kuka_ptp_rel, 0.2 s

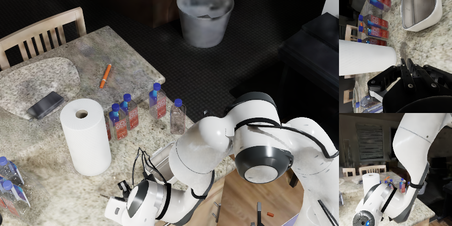R joints 49 31 -2 -122 -89 129 42, 513 320 113, 76 -34 -55, -60 -5 -80, 11. Camera -168 702 1365, 51 -43 -75, -64 -77 0

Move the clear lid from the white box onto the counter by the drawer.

PTP_REL {A1 0.32, A2 0.15, A3 -0.28, A4 0.06, A5 0.09, A6 0.11, A7 0.07}
GRIP(0.2)
